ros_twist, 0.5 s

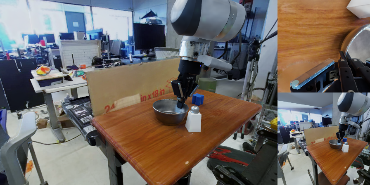R 569 10 40, 0 24 -97, 0 97 24, 4. Camera 260 419 263, 76 -55 -34, -59 -81 -1

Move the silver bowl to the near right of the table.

twist: {linear: {x: -0.015, y: -0.063, z: 0.171}, angular: {x: 0.00, y: 0.00, z: -0.01}}
gripper: {position: 0.000}
